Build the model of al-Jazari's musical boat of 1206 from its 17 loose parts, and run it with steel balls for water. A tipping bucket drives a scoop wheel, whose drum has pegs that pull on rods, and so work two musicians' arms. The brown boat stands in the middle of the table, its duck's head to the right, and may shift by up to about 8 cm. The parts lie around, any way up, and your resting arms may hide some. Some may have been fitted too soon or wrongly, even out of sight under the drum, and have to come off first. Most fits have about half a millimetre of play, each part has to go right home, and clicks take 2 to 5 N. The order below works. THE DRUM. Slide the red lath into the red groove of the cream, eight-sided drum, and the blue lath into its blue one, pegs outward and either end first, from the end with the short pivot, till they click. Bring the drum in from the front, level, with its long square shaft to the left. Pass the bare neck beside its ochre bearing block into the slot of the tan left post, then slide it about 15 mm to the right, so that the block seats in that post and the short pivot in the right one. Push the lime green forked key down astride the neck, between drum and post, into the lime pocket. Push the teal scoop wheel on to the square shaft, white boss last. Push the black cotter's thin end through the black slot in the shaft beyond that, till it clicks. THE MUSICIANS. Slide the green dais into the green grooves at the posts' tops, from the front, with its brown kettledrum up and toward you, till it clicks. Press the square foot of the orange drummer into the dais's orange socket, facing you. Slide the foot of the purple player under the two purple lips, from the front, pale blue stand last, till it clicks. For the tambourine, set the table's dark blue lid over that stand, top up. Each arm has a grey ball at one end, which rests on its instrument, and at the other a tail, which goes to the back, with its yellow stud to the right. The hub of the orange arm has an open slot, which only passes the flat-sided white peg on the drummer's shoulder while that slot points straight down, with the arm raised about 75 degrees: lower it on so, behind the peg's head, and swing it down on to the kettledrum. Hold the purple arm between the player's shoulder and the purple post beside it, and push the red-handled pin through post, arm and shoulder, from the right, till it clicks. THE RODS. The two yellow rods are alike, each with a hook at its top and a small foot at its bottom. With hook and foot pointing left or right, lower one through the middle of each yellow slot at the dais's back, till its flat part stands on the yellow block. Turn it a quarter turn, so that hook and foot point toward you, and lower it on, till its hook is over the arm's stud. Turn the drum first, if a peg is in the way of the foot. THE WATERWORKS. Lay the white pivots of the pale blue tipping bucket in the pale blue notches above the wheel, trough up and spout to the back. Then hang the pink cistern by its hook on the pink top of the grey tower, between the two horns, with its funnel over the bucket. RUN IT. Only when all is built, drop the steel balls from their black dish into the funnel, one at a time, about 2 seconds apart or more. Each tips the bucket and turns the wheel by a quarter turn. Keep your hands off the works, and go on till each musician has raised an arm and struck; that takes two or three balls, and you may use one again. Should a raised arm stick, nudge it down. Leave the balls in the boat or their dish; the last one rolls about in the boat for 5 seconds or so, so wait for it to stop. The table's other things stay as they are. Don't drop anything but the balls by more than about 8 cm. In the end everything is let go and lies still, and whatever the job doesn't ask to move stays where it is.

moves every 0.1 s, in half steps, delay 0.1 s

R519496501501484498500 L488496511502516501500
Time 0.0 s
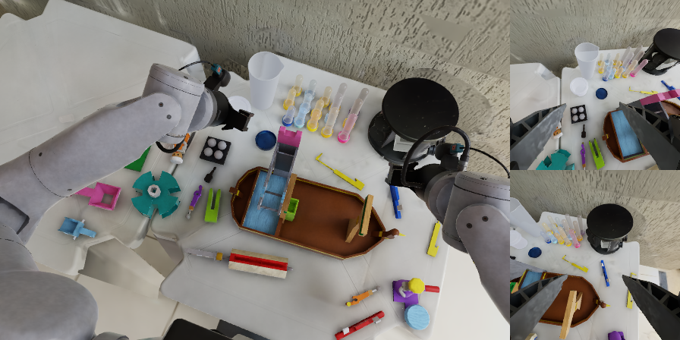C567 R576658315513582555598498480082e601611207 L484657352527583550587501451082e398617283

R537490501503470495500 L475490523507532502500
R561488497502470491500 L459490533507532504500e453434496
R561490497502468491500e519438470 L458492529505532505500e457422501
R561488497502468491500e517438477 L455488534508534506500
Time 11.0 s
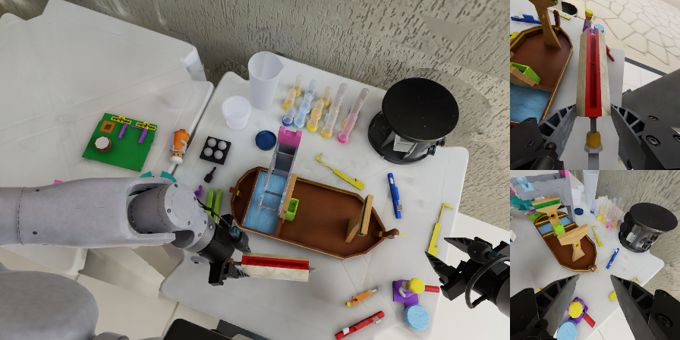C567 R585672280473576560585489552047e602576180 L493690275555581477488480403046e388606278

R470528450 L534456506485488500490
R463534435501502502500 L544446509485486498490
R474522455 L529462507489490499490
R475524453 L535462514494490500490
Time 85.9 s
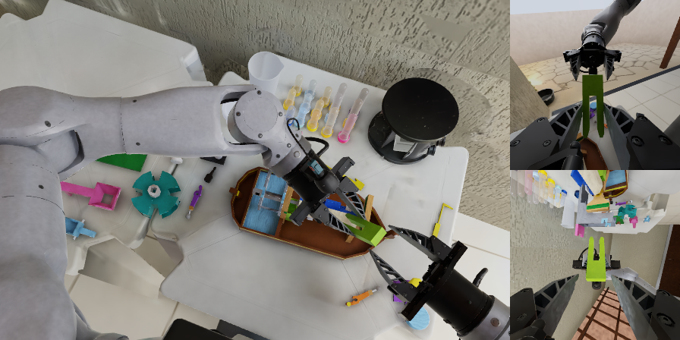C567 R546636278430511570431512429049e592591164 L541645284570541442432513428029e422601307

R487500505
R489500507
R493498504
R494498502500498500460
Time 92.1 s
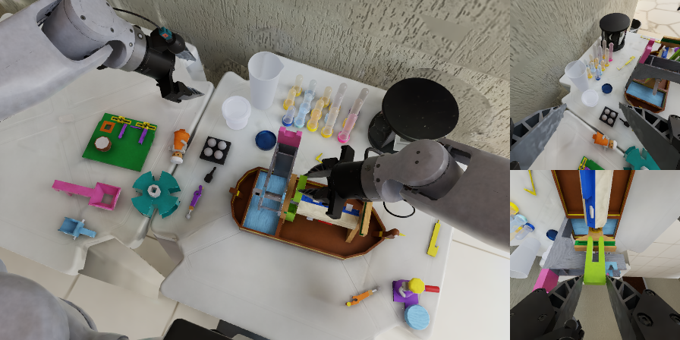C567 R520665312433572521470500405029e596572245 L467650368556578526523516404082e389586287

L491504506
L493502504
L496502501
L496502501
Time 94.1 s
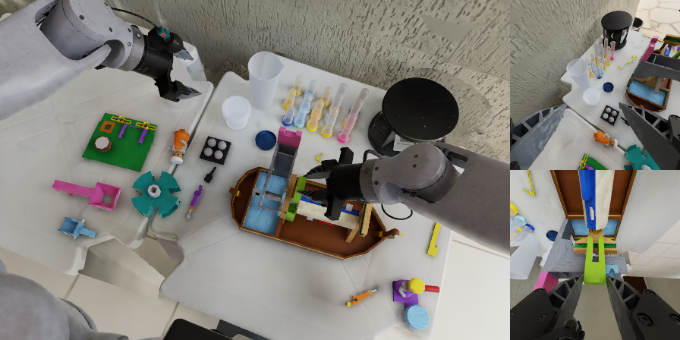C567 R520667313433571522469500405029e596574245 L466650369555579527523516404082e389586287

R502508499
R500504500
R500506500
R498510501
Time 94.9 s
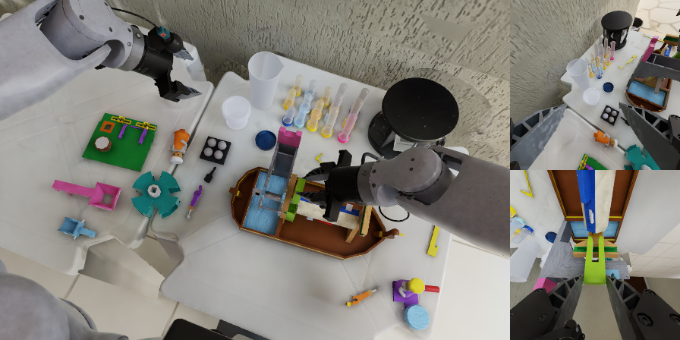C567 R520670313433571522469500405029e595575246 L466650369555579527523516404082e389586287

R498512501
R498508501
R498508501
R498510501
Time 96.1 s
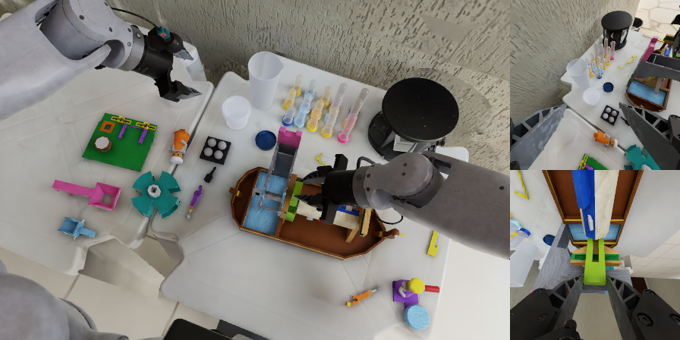C567 R519675313433571522469500405029e594578248 L466650369555579527523516404082e389585287

R500512500
R500510500
R499510498
R500512500
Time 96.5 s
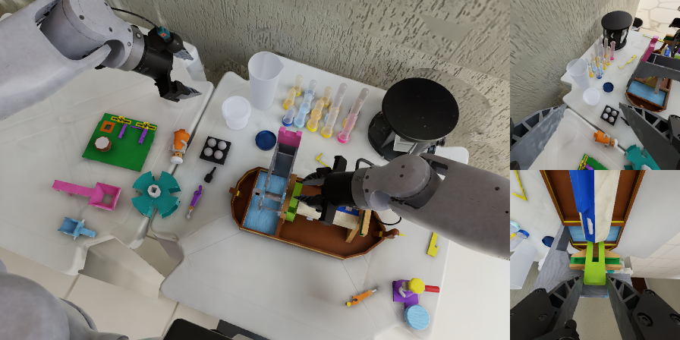C567 R519677313433571522469500405029e594579249 L466650369555579527523516404082e389585287

R499514498
R499512498
R499510498
R500510500
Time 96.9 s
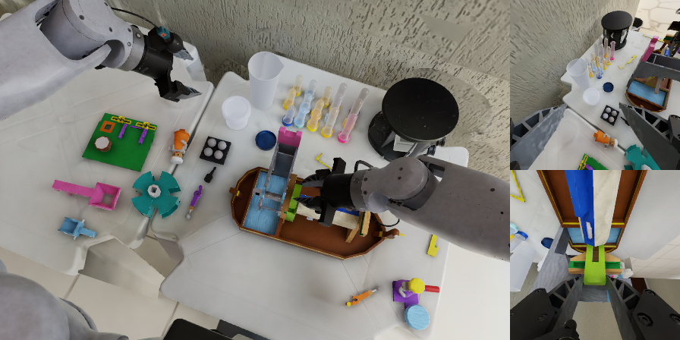C567 R519679313433571522469500405029e593580249 L466650369555579527523516404082e389585287

R500512500
R500512500
R500512500
R499512498
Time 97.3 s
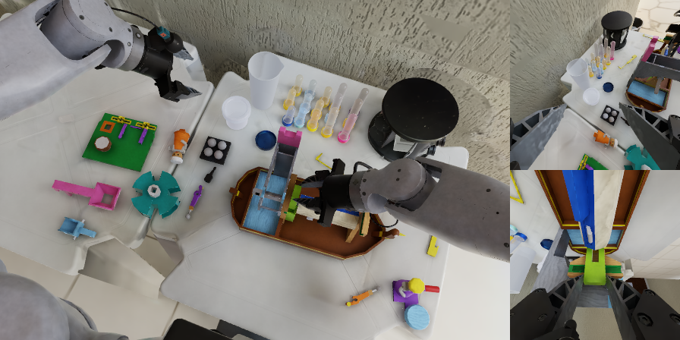C567 R519681313433571522469500405029e593582250 L466650369555579527523516404082e389585287

R499512498
R499508498
R500510500
R500512500
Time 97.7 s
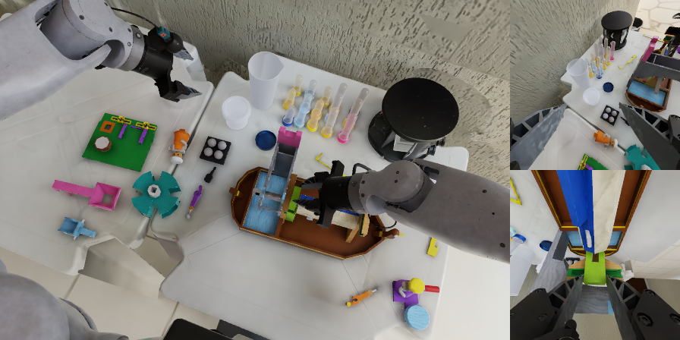C567 R519682313433571522469500405029e593583250 L466650369555579527523516404082e389585287

R500512500
R499508498
R499510498
R500512500
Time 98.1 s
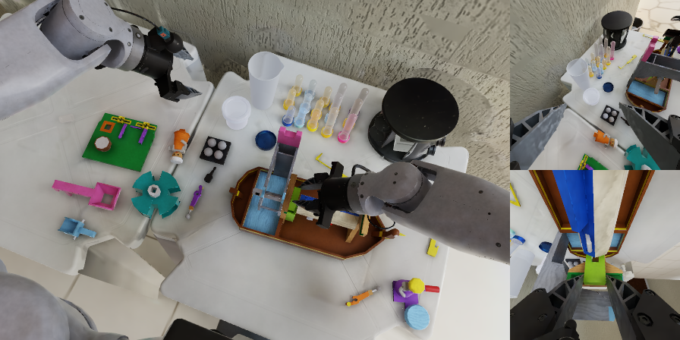C567 R519684313433571522469500405029e592584251 L466650369555579527523516404082e389585287

R500512500
R499508498
R499510498
R500512500
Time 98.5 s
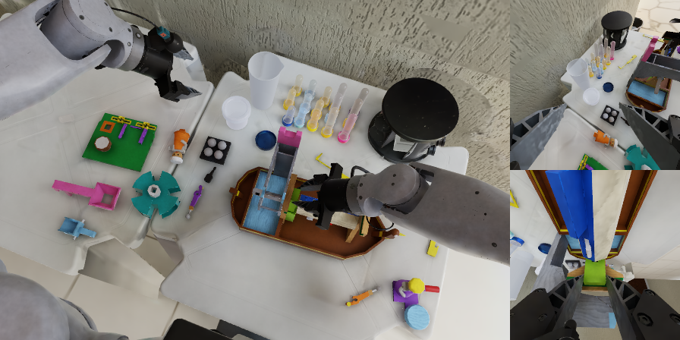C567 R519686313433571522469500405029e592585251 L466650369555579527523516404082e389585287

R500512500
R499508498
R500510500
R500512500
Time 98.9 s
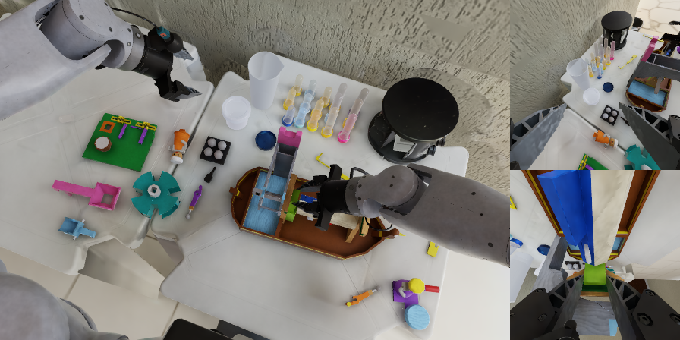C567 R519688313433571522469500405030e591586252 L466650369555579527523516404082e389585287

R500512500
R500508500
R501508498
R503510495498500499490
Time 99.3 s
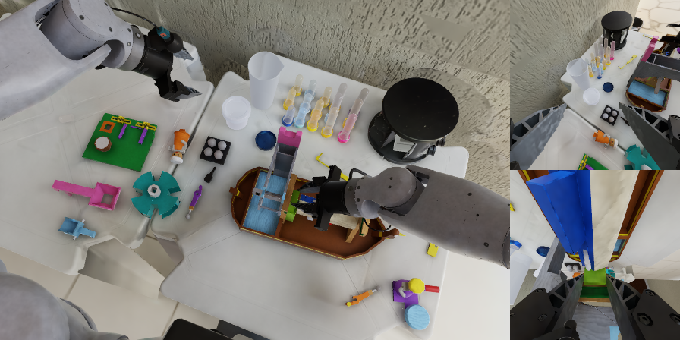C567 R519689313433571522469500405030e591587252 L466650369555579527523516404082e389585287

R503508495
R501506498
R501506498
R501506496
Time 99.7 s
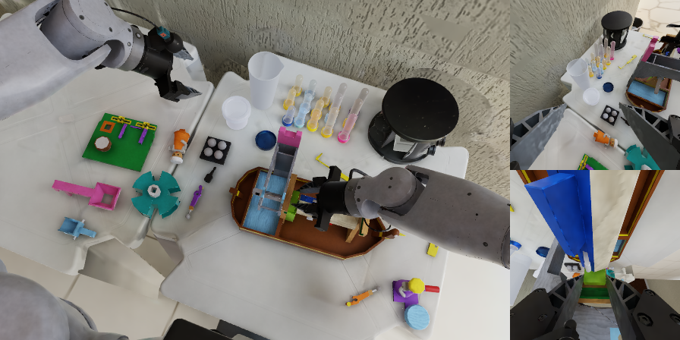C567 R519690313433571522469500405030e591587252 L466650369555579527523516404082e389585287

R501506496
R501506496
R501506496
R501506496
R501506496
R499504498500500500514
R498500501501500502509
R511488495500500500506
R527472491
R537466490
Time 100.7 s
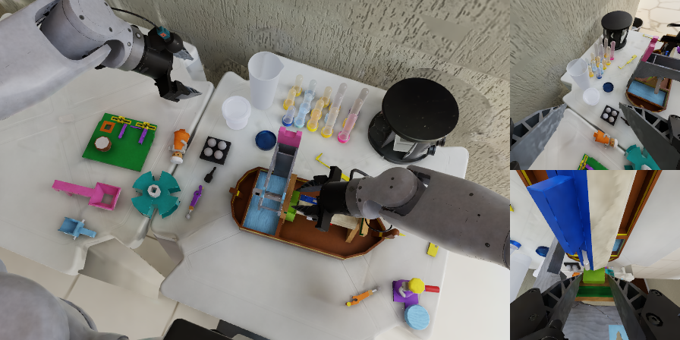C567 R520688312433571522469500405038e592586251 L466650369555579527523516404082e389585287

R537466490
R535466491494512508500 L489516482507506513500
R537466492485522514500 L479534466516514523500
R542470495482528517540 L477540450517518527465
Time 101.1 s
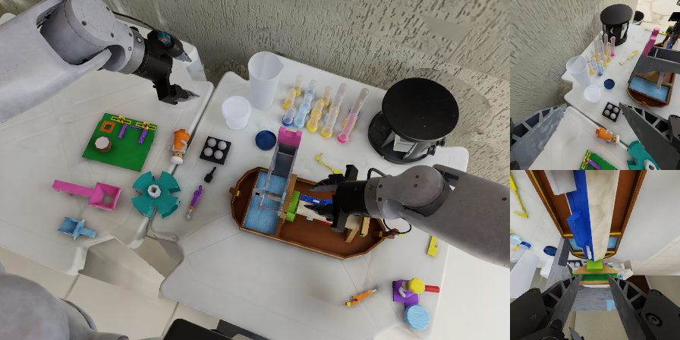C567 R527681310431569522464495407038e596582245 L464652367551581529519522404082e388585286

R543468499484530517540 L476542446515518527465
R545468499482530517531 L477542442513518528478
R546468501482528517512 L476542440513518528500
R548470502483528515500 L476542438511520528500
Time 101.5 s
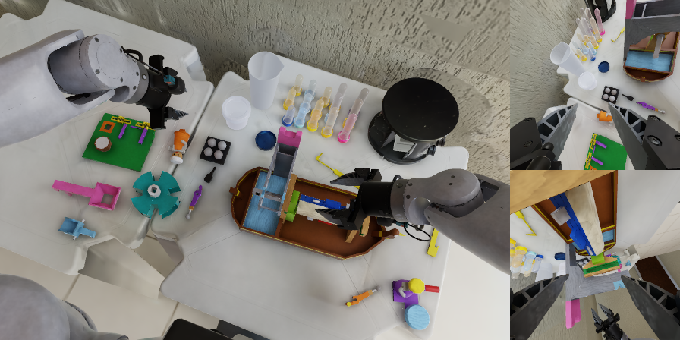C567 R535675309428564528448477418080e600581237 L458660357538586534500537407047e384585280

R550470503483530515500 L475542436511520528500
R532480504490518509500 L485526458505512517500
R530484503490518509500 L487528458505512517500
R538478503483526515500 L477534452509516527500
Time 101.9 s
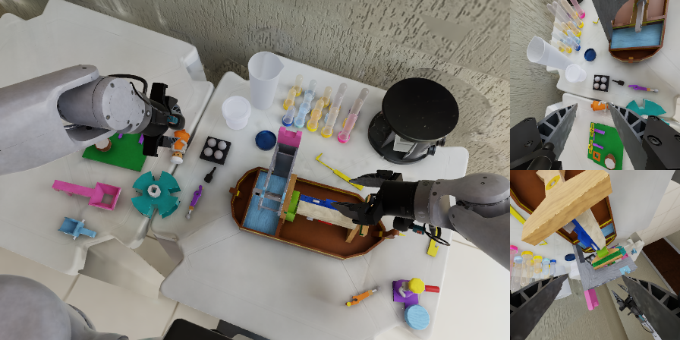C567 R542670310428560533438463431082e603580231 L454667348527589537483543411047e381584276

R532484502490518509500 L486528456502510516500
R532486504490518509500 L487526458502512516500
R538480503483524515500 L477534452507518525500
R547480504483530515500 L475544436504520530500
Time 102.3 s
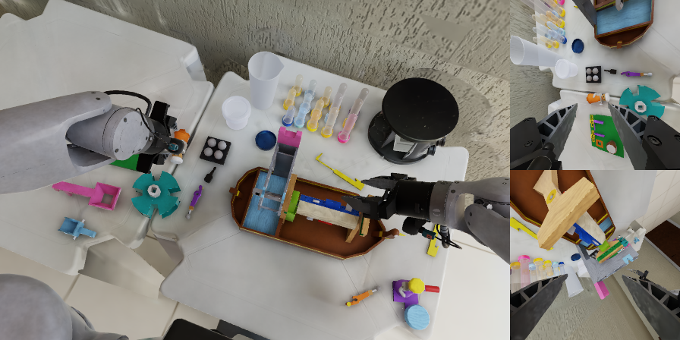C567 R548667310428558537432451445082e605580226 L450672341517590540467544416047e380584274

R545480507483530515500 L476544440504520530500
R542482503482530517500 L477544444502520531500
R542484503481530515500 L480544445500520531500
R540488502481530515500 L482544453500522531500
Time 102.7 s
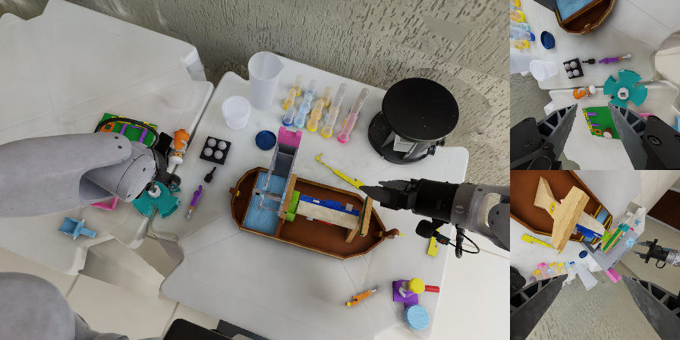C567 R555664311429555544430438465082e606580221 L445679332504590542448538423047e380585274

R536486503484530517500 L483544457499522529500
R535488501484528517500 L483544465497520530500
R533490500482528517500 L481546468496520532500
R532492502481530515500 L482546480496520532500
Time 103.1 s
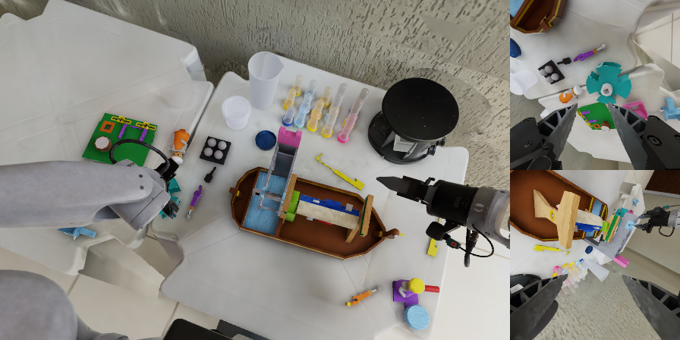C567 R563661312433553552434425492082e607580215 L439688324488589544428522434047e384589280

R529492501483528515500 L482548486496520532500
R525492500484528517500 L484546500496520532500
R525494500482528519500 L485548504492518531500e540540535
R522494498482528519500 L495530503494512518500e523528517
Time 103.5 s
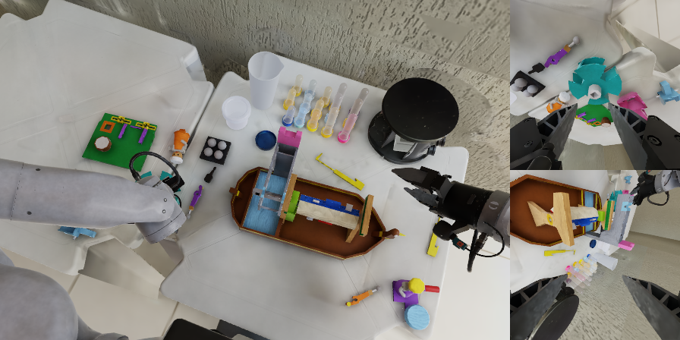C567 R569660312438553558443419514082e607580211 L435696323475586545417505444047e391594288

R525494500484528517500 L501512498
R522494498484528517500
R520496499482528519500
R520498499482526519500
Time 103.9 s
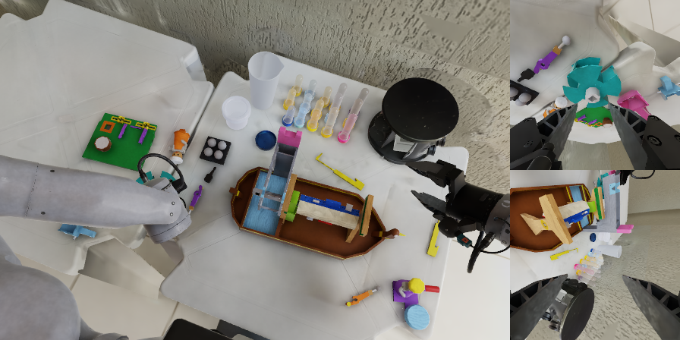C567 R574659313445553564462415537082e607580207 L434699323470585544415497448047e393597290

R520498499482526517500
R520498499482528519500
R520496499484528519500
R520498499484528517500
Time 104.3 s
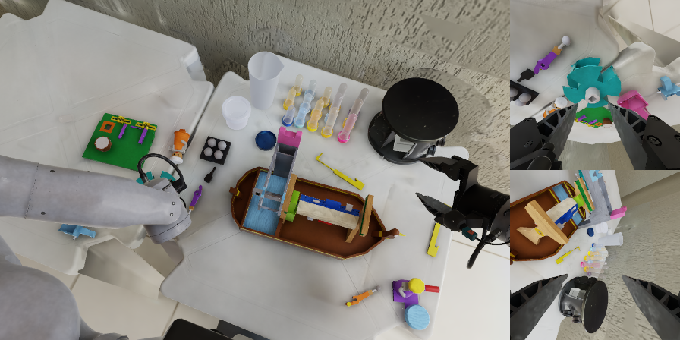C567 R578658313451555568484418554082e607580205 L434700323470585544415497448047e393597290

R521496501482528519500
R521494501482526519500
R523494502484526517500
R523492502484528519500
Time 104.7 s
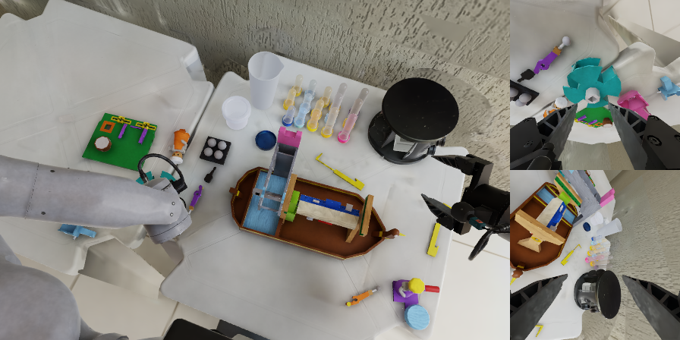C567 R583658313457558570507425566082e607580202 L434700323470585544415497448047e394597290

R521492503482528519500
R524492504482526517500
R524490504484526517500
R528488505482528517500
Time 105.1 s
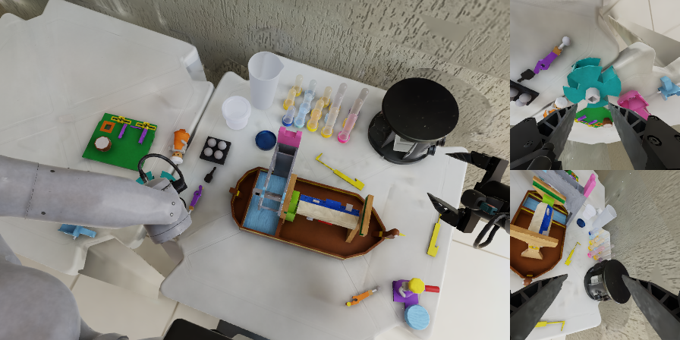C567 R587657314463562570531437572082e607580201 L434700323470585544415497448047e394597290

R530488505482528519500
R531486507484526517500
R530488505481526515500
R529486507481526515500
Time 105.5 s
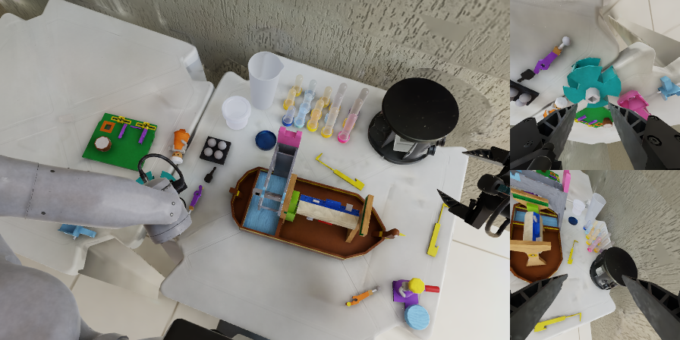C567 R593655314469567567553453571082e607579201 L434700323470585544415497448047e394597290

R529486509481526515500
R516490506488516509500
R514490505489512507500
R517492502488516509500
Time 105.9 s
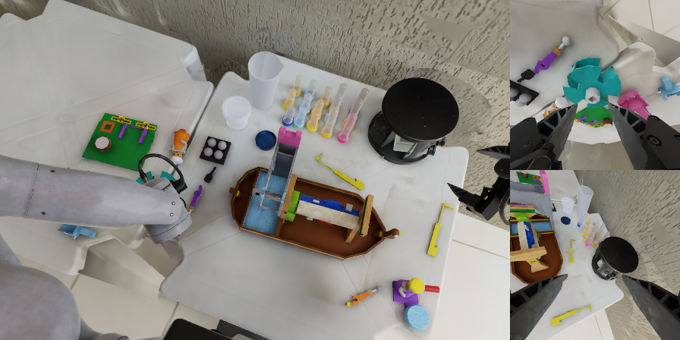C567 R598653315473572564568467566082e607578203 L434700323470585544415497448047e394597290

R520490505489516507500e500502506
R509494504493508504500
R505498503493506506500
R508498500491508506500
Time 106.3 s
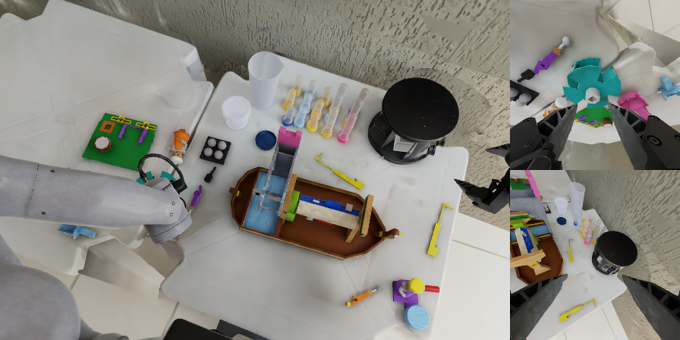C567 R601652316475575561575475562082e607578204 L434700323470585544415497448047e394597290

R511496501493510504500
R509494502493510504500
R509494502493508504500
R509494504493508504500
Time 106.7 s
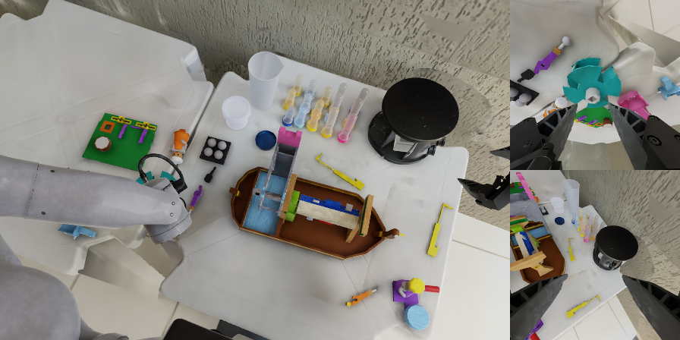C567 R603651316476578558580482557082e607577205 L434700323470585544415497448047e394597290

R505496503
R499496502
hold
hold
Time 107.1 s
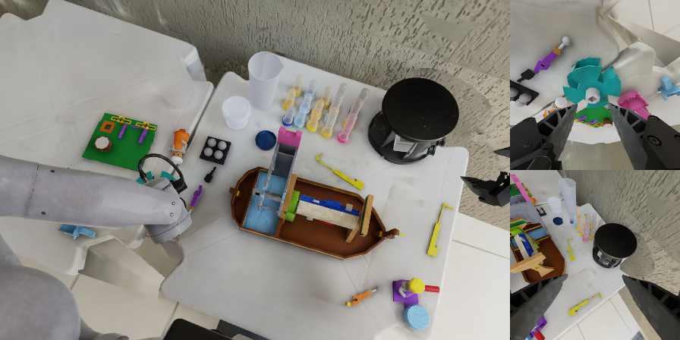C567 R604651316477579557582484555082e607577206 L434700323470585544415497448047e394597290

hold
L496516507
L491528515
L489530513502500499500
L492518508
L493516506
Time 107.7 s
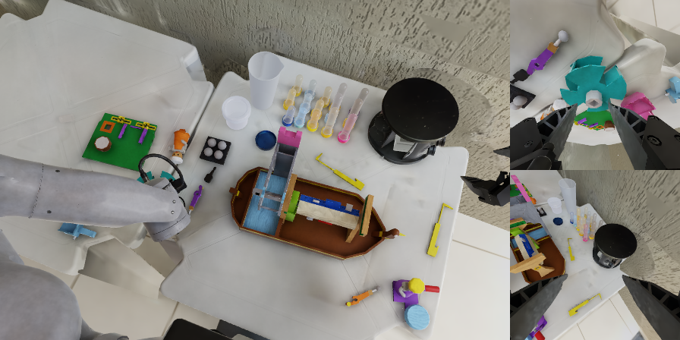C567 R604651316477579557582484555082e607576206 L433704325471584545414498449047e395599290

L494516508
L493514506
L497508503
L497508503
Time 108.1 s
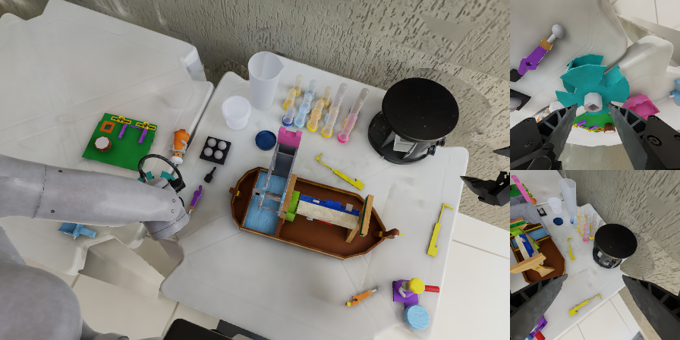C567 R604651316477579557582484555082e607576206 L432707327471584545414498448047e395600290

L497508505
L497510505
L497510505
L497510505
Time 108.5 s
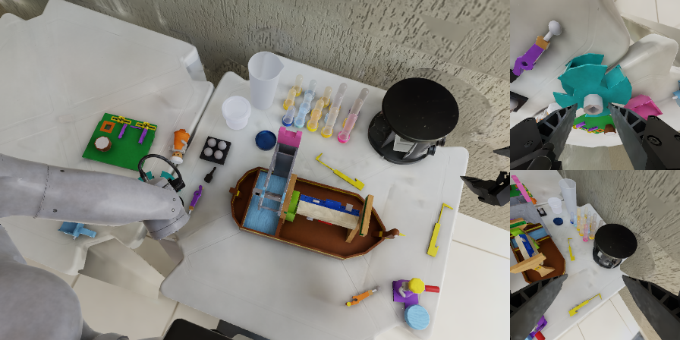C567 R604651316477579557582484555082e607576206 L431708327471584545414498448047e395601291

L497506503500500500460
L500502500500500500460
L500500500500500500468
L500500500500500500473
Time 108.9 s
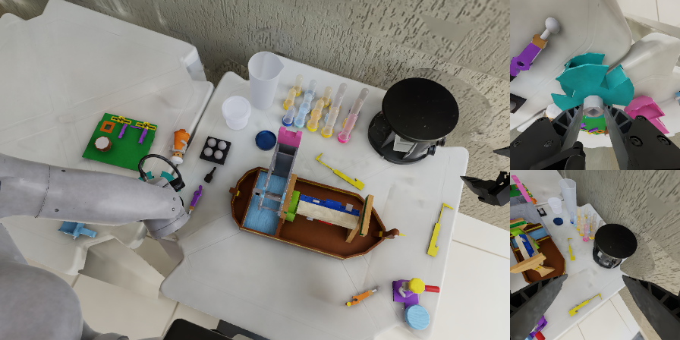C567 R604651316477579557582484555082e607576206 L431709328471584545414498448028e396601291

L500500500500500500473
L500500500500500500473
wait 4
L500480500
L500462500
L501456504498500492490
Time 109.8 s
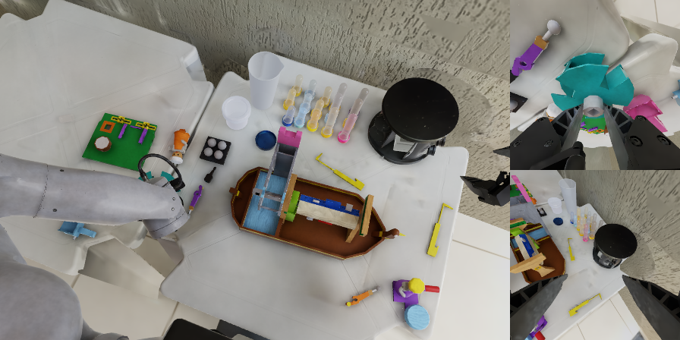C567 R604651316477579557582484555082e607576206 L431707327470585545414497449028e395600290

L501462504494498485490
L503470503492496475490
L509476502488494468490
L511478501485492467490
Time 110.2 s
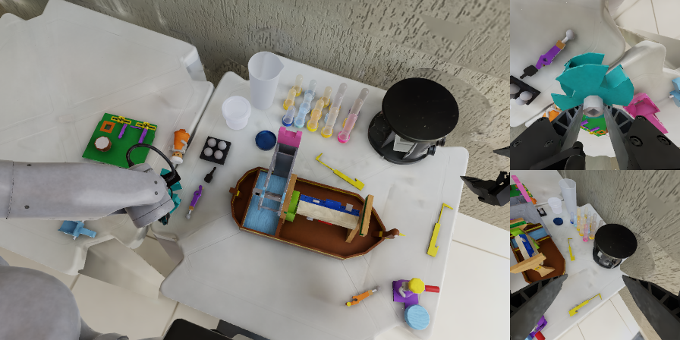C567 R604651316477579557582484555082e607576206 L433702327480590540414504449028e389594285

L516476504487494466490
L523476500487494466490
L529476499487492466490
L537474501487492466490
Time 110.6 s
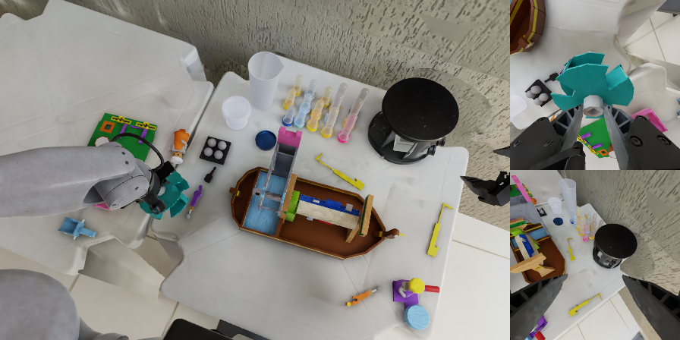C567 R604651316477579557582484555082e607576206 L438698325505596526420520443028e382588277

L540472502485490467490
L549470504485490467490
L553470505486492469490
L559474505486492469490
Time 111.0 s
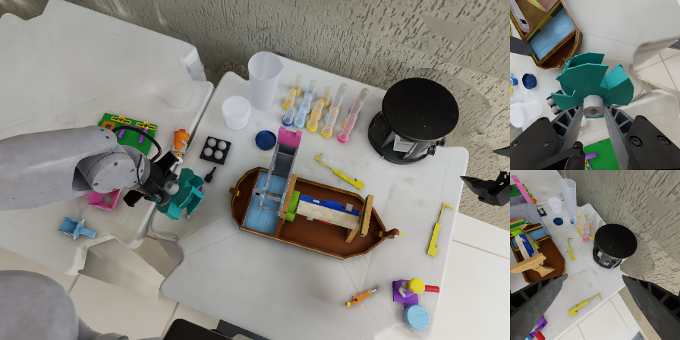C567 R604651316477579557582484555082e607576206 L449693323528595515430531435028e381586274

L564476508485490467490
L567484510483492467490
L565490512483492467490
L561502513482492470490
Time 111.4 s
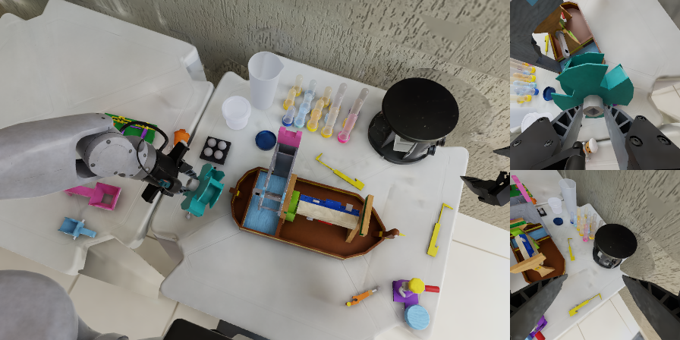C567 R604651316477579557582484555082e607576206 L463688323550586505444538427028e383588277

L554514511482492470490
L546526511482492470490
L532532504483494473490
L521528503487496483490
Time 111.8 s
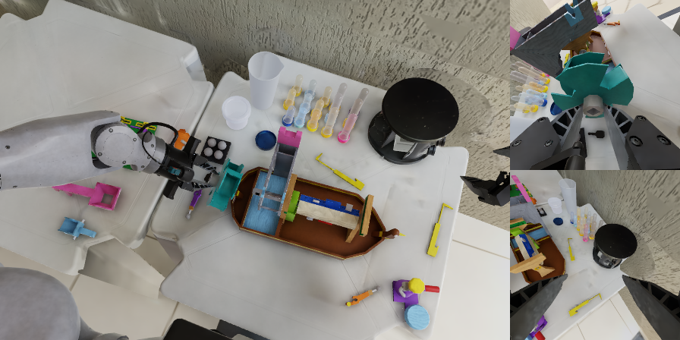C567 R604651316477579557582484555082e607576206 L473690326567574499456539420028e387592283

L515524502490496484490
L515520502492496484490
L508522500490496486490
L508518500491498488490
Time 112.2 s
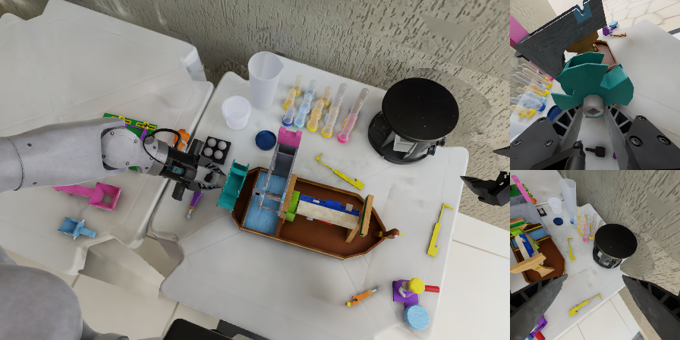C567 R604651316477579557582484555082e607576206 L478694326578562495464538415028e392598288

L504514501494498493490
L506510498496498491490
L508508498492498486490
L508510498492498486490
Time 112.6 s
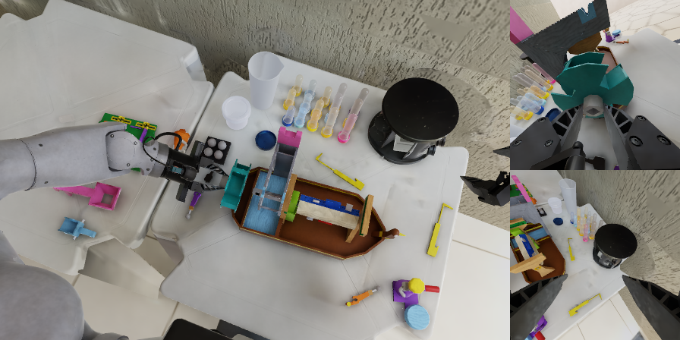C567 R604651316477579557582484555082e607576206 L480696326583555493468537413028e395601290

L506512498493498487490
L506510498493498489490
L501508498497500495490
L499504498e498510492
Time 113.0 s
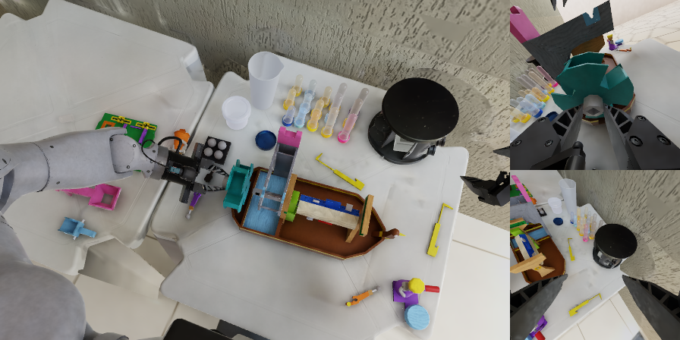C567 R604651316477579557582484555082e607576206 L481698326588547492472536411028e398605291

Le496506493
hold
L497500503
L497500503
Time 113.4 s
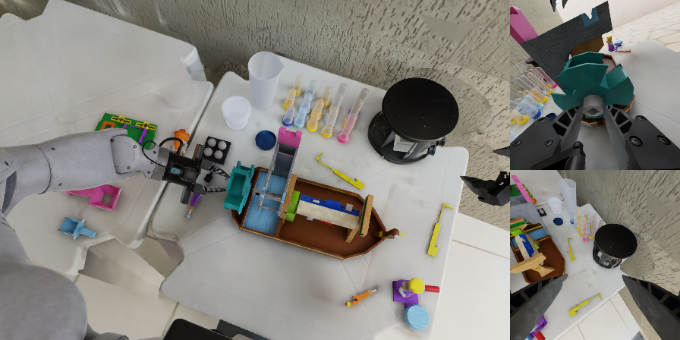C567 R604651316477579557582484555082e607576206 L482698326588547491472535411028e398607290

L497500503
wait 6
L504500499
L508502498
L511502495
